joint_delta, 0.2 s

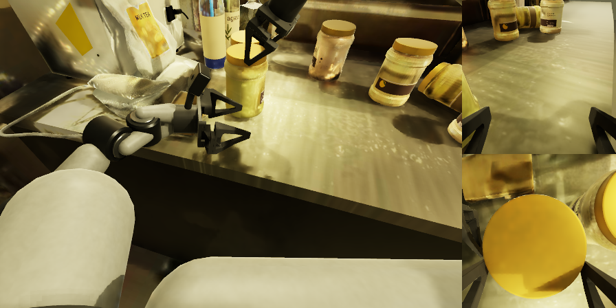R joints -79 25 -47 -88 36 71 -52, 567 10 165, 17 42 -89, 91 -41 -2, 87. L joints 7 54 5 -141 46 20 -54, 441 46 76, 15 -98 -14, -99 -15 0, 89. Torso joints 560. Base. Camera 63 59 377, 68 1 -73, 1 -100 0

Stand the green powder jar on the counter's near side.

R489542493499496481465481 L473494446502491501549499 B500500500
